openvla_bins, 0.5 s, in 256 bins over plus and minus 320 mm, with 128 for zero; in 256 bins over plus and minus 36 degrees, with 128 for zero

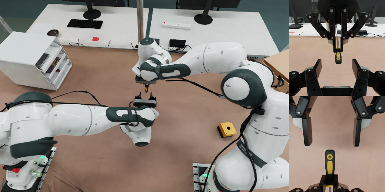R 16 -72 1036, 1 54 84, -100 -4 4, 15. L 9 -14 1003, 6 -71 70, 100 5 -4, 65. Camera 989, 0 -54 -84

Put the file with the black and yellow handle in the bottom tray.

128 128 128 128 128 128 0 128 128 128 128 128 128 189
